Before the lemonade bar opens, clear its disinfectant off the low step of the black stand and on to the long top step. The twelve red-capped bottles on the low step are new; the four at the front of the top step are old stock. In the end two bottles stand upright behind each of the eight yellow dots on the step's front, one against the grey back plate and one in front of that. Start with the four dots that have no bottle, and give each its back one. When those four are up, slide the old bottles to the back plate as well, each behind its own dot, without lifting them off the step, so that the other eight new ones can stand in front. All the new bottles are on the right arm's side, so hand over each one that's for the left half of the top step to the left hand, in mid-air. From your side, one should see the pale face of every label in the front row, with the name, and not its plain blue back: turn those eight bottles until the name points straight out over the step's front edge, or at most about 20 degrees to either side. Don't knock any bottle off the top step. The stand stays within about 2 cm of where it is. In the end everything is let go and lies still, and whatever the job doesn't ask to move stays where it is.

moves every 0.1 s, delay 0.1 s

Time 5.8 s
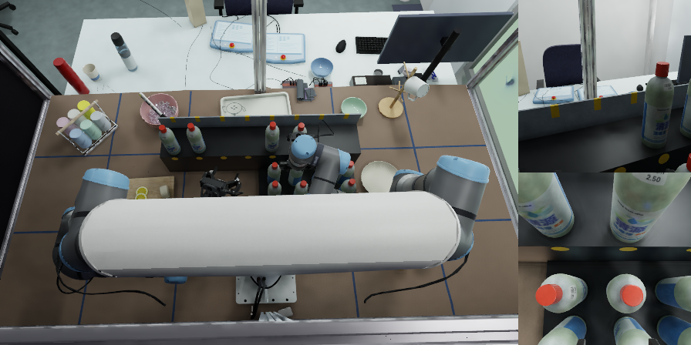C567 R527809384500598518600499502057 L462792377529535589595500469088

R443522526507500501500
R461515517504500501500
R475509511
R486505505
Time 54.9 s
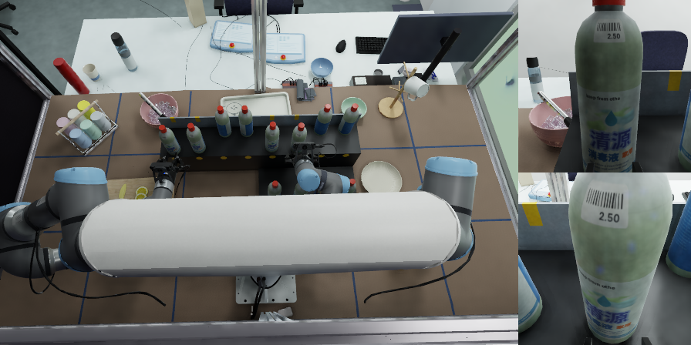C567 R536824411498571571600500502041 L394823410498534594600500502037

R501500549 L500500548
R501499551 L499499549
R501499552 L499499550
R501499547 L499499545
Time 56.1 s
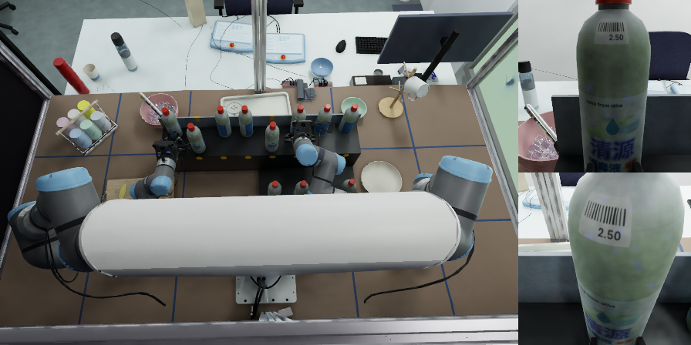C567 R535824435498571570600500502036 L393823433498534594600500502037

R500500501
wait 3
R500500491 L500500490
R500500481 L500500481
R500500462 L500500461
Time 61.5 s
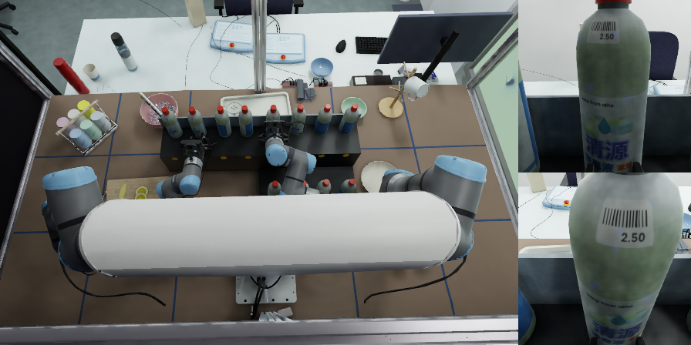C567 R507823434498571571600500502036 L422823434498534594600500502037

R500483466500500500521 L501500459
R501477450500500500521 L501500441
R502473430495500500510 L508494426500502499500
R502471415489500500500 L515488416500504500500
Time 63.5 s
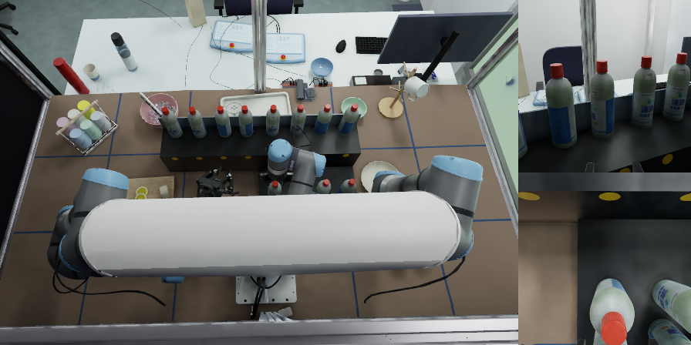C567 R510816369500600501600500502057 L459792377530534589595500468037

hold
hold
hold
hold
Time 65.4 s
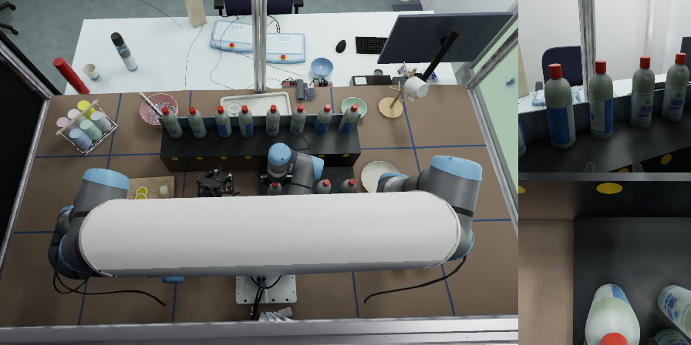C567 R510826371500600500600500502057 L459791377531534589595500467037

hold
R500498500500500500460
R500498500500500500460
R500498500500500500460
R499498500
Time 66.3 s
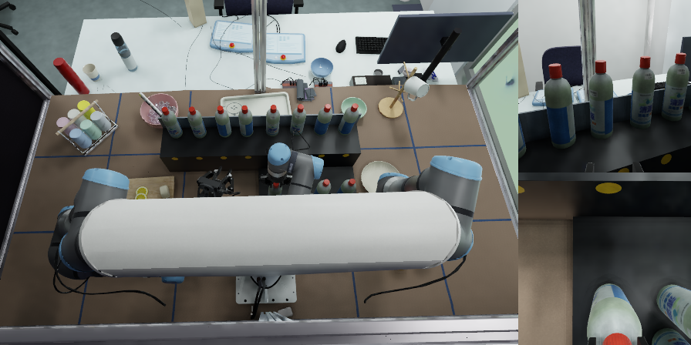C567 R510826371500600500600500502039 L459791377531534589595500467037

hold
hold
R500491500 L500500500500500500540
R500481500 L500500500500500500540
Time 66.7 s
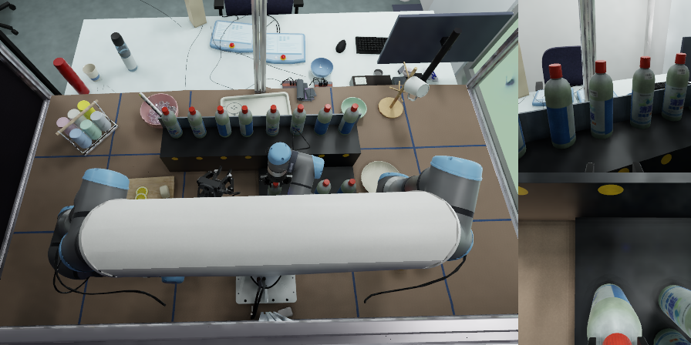C567 R509825371499600500600501502039 L459791377531534589595500467037

R492464504500490499490 L500500500500500500540
R483448507500480499490 L500500500500500500540
R465440515500462499490 L500500500500500500536
R450437522500448499490 L500500500500500500521
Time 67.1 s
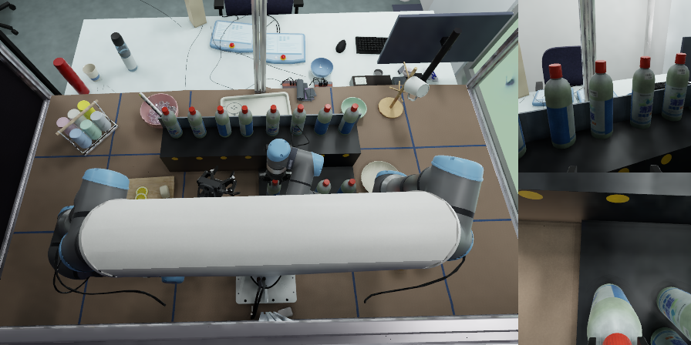C567 R507816372499600500599501513039 L459791377531534589595500467078

R435437529500435499490 L500500500500500500510
R424439534500427499490 L500500500500500500510
R419440536500423500490
R416441537500421500490
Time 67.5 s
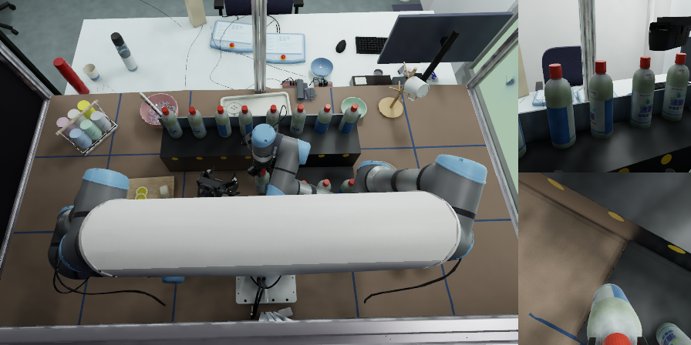C567 R493803378499600500583500556039 L459791377531534589595500467088

R422446534500433500490 L502503507
R429451531500445500490 L505506515
R442460525500463500490 L511511528
R453468520500478499490 L515515540
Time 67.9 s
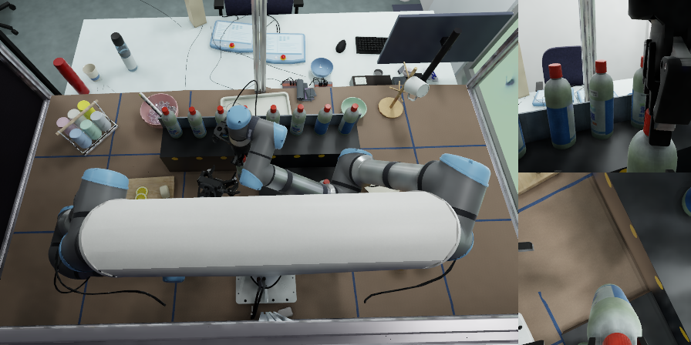C567 R474790386499600500539500592039 L460792378530534589595501467088

R468478513500488500490 L517517544
R480486508500494500490 L517517545
R489492504 L514514538
R495496502 L511511531
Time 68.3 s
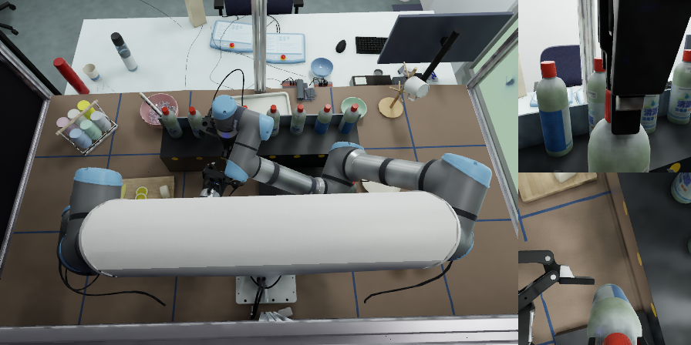C567 R465784390499600500525500597039 L463796388530534589595501467088

R498498501 L508507521
L505504513
L503502507
L502501503
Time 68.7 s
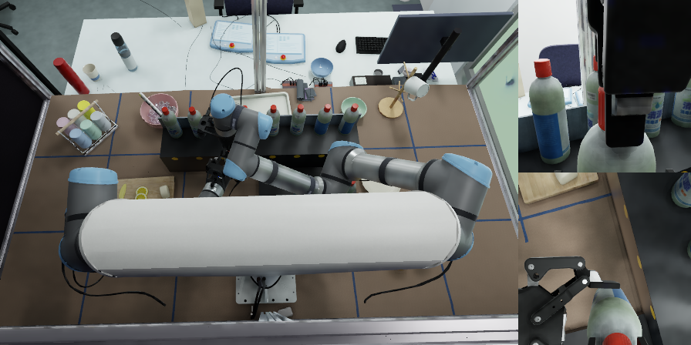C567 R464783390499600500524501597039 L465798394530534589595501467088

hold
hold
hold
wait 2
L501500500500499500460
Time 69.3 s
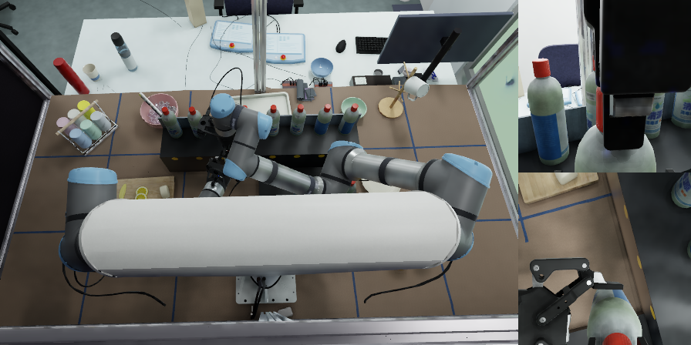C567 R464783390499600500524501597039 L465798395531534589595500467088

L502500500500499500460
L502500500500499500460
hold
L501501499499500500460
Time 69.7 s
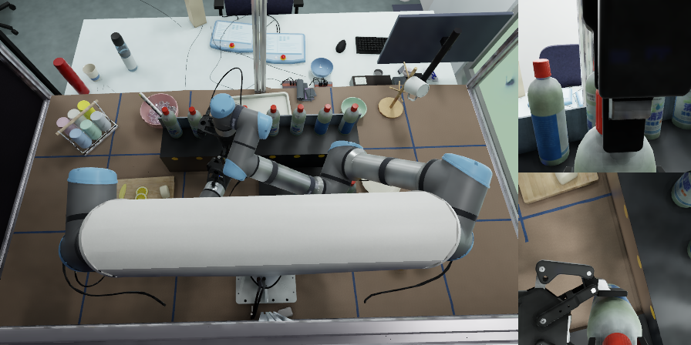C567 R464783390499600500524501597039 L466798395530534589595500468066

L501501499499500500460
L501501499499501500460
L500501499500501500460
L500501499500501500460
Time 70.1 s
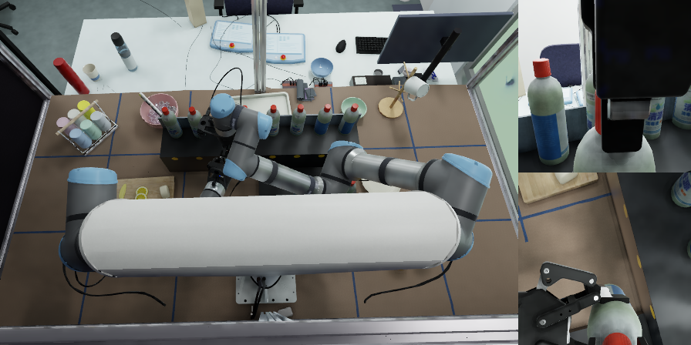C567 R464783390499600500524500597039 L466798395530534589595500468057

hold
hold
hold
R499500500500500500519
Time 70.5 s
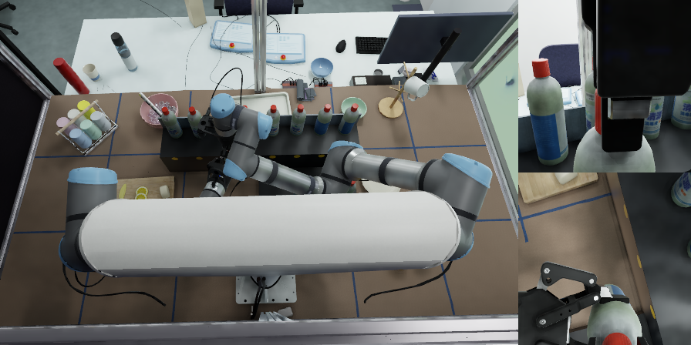C567 R464783390499600500524501597039 L466798395530534589595500468057

R499499500500500500519
R499499500500500500519
R499498500500500500519
R501490499500500499518
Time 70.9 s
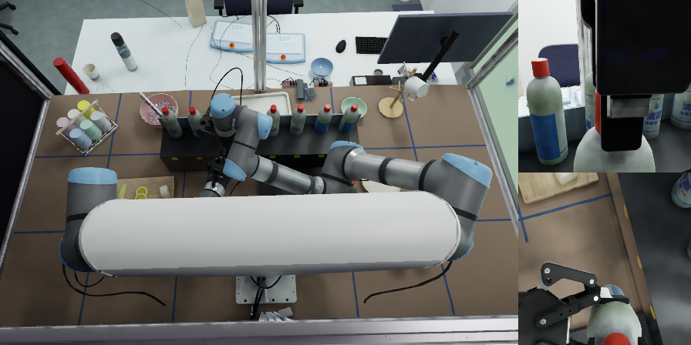C567 R464783390499600500524501597055 L466799394531534589595500467057

R502483499
R508477495 L491498503500499500490
R512474491 L482498505500498500490
R521484483 L461498509500493500490
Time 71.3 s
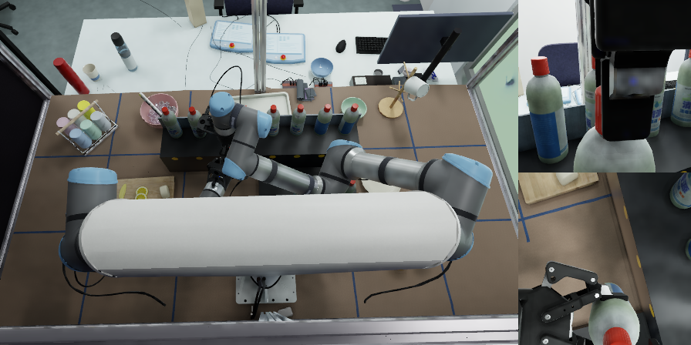C567 R464780389500600500524500597058 L465799394530534589595500467057

R528496476 L443497514500488499490
R539516467 L423497518500482499490
R549535458 L408497521500478499490
R557549451 L398497524501475499490
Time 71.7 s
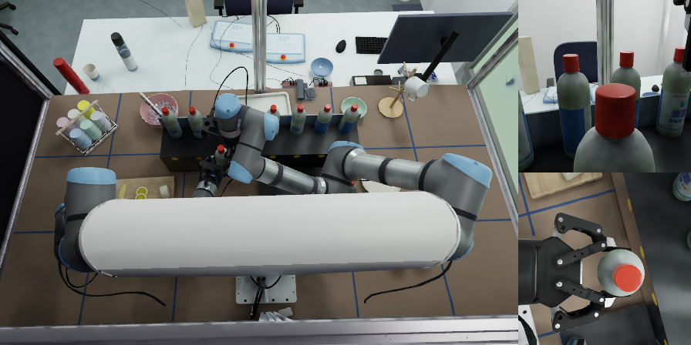C567 R472779383499600500524500597058 L450799397521535591598500478057

R563558446 L392497526501474500490
R567562443 L391497532501479500490
R569565441 L393497537501484500490
R569564441 L399498545501490500490
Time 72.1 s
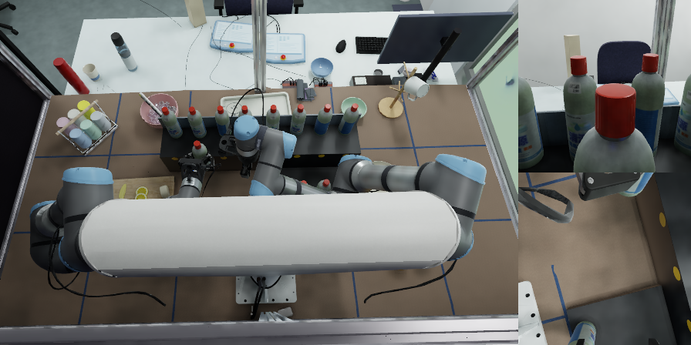C567 R485791373500600500524500597058 L428799403504535594600500495057

R568563442 L406499551500494499490
R562558447 L420501553500497499490
R557552452 L433501554
R547543460 L449501547
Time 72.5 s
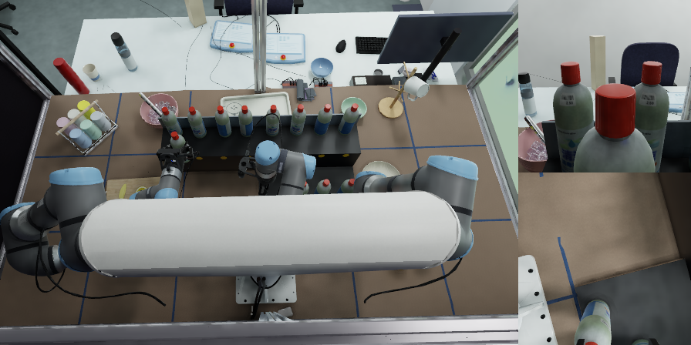C567 R502807358500600500524500597058 L403800415498535594600500502057

R539535467 L462501541
R527524478 L475500529
R517515486 L486499519
R510508492 L493499511
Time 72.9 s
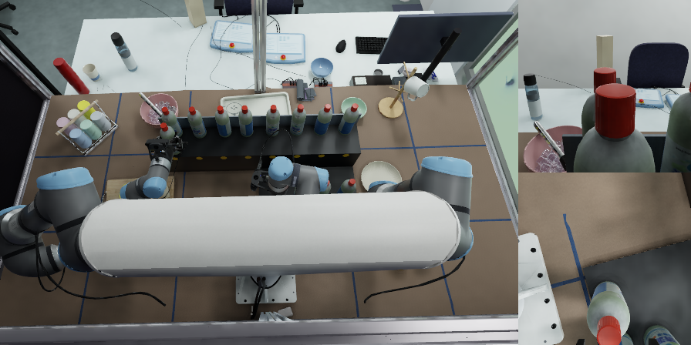C567 R510815351500600500524500597058 L395800423498535594600500502057

R505504496 L497499506
R503502498 L499499503
R502501499 L500498502
R502501499
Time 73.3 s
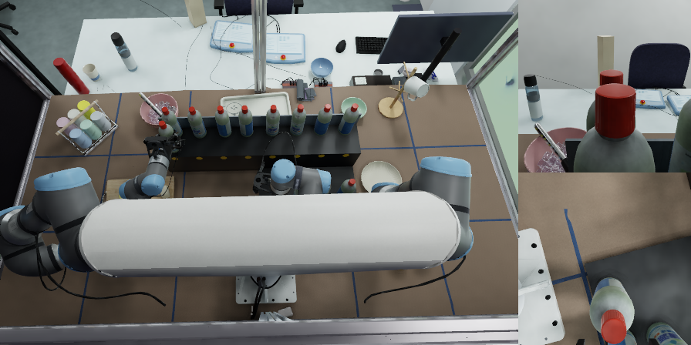C567 R512816350500600500524500597058 L393800425498535594600500502057

hold
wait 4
R496506501 L500503499
R492512502 L500507499
R491521502 L500508499
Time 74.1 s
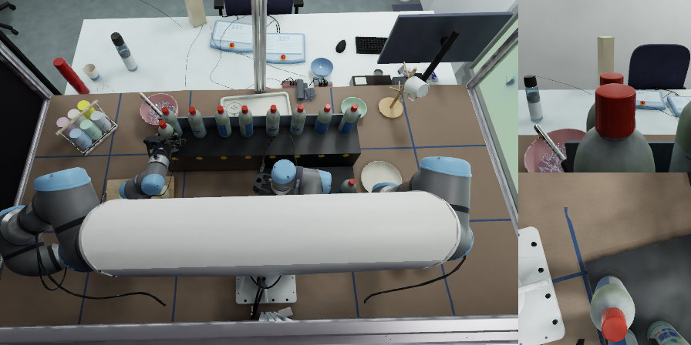C567 R512816350500600500524500597058 L394800425498534594600500502057

R491528502 L499509500
R494528501 L499508500
R496526501 L499505500
R498518501 L500504500
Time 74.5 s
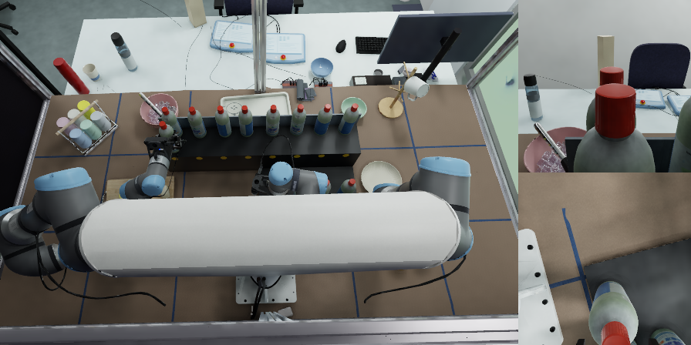C567 R510822350500600500524500597058 L393801425498534594600500502057

R498512500 L500503500
R499507500 L500502500
R499504500
R499502500
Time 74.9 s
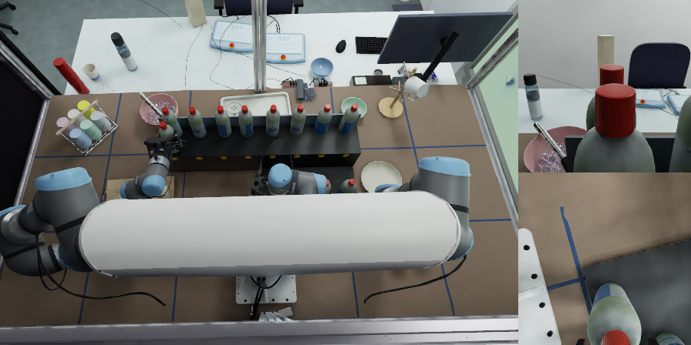C567 R510825350500600500524500597058 L393802425498534594600500502057

hold
hold
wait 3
R500499500500499501460 L500500500500500500531
R500498500500499501460 L500500500500500500531
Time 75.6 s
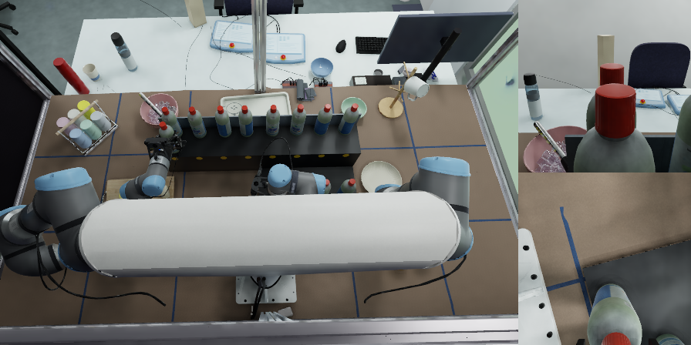C567 R510826350500600500524500597058 L393802425498534594600499502057

R500499500500499500460 L500500500500500500531
L500500500500500500531
R500499500500500500460 L500500500500500500523
R501499500500500500460 L500500500500500500509
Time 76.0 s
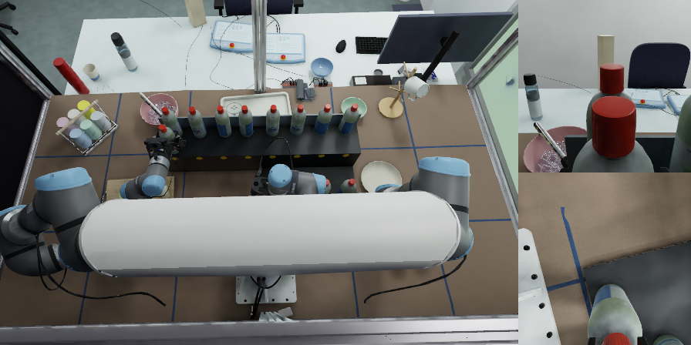C567 R509826350500600500523500597039 L393802425498534594600499502083

R500499500500500500461
R500499500500500500461
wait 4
R499491501
R499482502
R494467506500511500490
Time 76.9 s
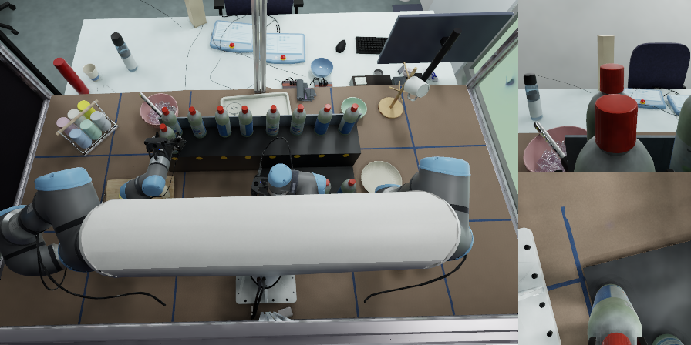C567 R510824350500600500523500597038 L393802425498534594600499502088

R489456510500522500490
R484454515500541500490
R479456519500555500490
R476462522500566500490
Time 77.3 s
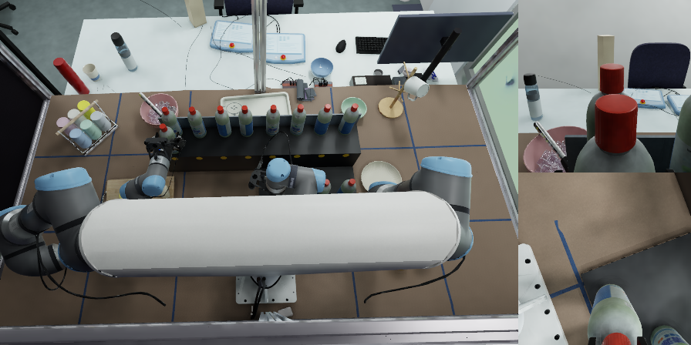C567 R507814353500600500544500590038 L393802425498534594600499502088

R473469525500573500490
R471474527499576500490 L500500490
R469476528499577500490 L500500480
R469478528499578500490 L505499461
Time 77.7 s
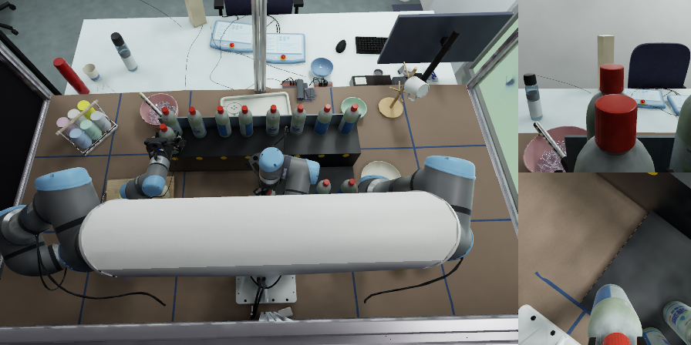C567 R501807358499600500583501555038 L394802425498534594600499502088

R468479529499578500490 L510499445
R468479529500578500490 L526496436
R468479529500579500490 L540493432
R468479529500579500490 L560489435500504501500
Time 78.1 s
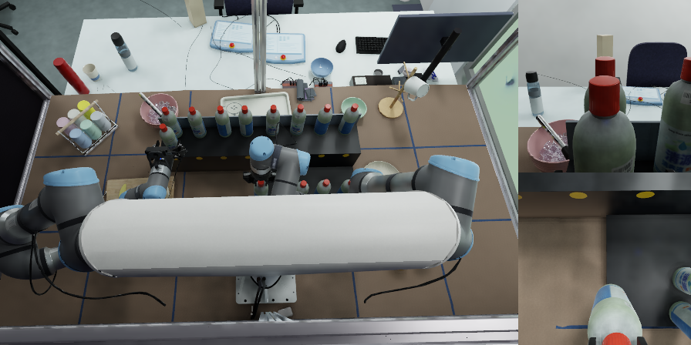C567 R493802365499600500600501493038 L397802413498534594600499502088

R468479529499579500490 L575486439500507501500
R468479529499578500490 L587485442500512501500
R468479530499578500490 L595483445500515500500
R468479530499578500490 L599483446500518500500
